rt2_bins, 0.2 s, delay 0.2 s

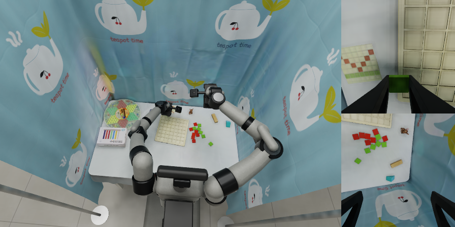R 474 -134 418, 31 0 -95, 95 2 31, 89. L 581 90 48, 8 -18 -98, -99 11 -10, 24. Camera -185 45 1314, 52 2 -85, 8 -100 2

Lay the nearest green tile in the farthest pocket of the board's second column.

0 128 128 128 128 128 128 2 127 129 125 128 128 128 202
